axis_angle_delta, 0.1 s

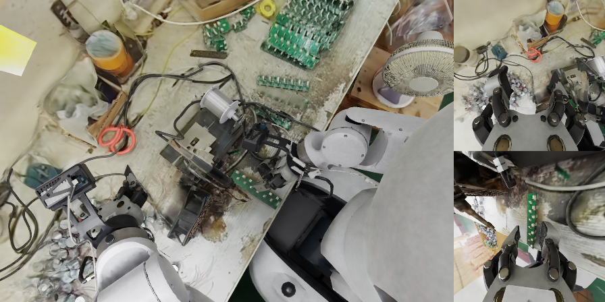R 221 48 38, 30 57 -76, 11 -81 -57, 40. L 431 253 237, 74 -22 -63, -29 -96 0, 77. Camera 232 165 812, 13 -16 -98, -78 -63 0

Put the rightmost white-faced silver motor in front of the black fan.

right position: -0.1 -4.0 2.7; rotation: -0.94 0.29 0.19 5.2; gripper: 4.0
left position: -4.3 4.0 -2.7; rotation: 0.30 0.36 -0.89 12.8; gripper: 3.8
